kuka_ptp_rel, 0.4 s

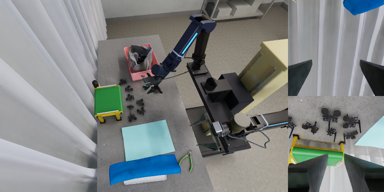R joints 22 103 46 6 4 4, 391 -114 153, 62 17 -77, -27 96 0, 29. L joints -1 4 0 -2 0 -5, 247 251 290, 99 -1 -10, 0 100 -9, 86. Camera 514 405 934, -10 -53 -84, -98 19 0

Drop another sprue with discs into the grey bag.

R: PTP_REL {A1 3.67, A2 10.26, A3 4.85, A4 5.44, A5 -2.95, A6 -3.72}
R: GRIP(30.5)
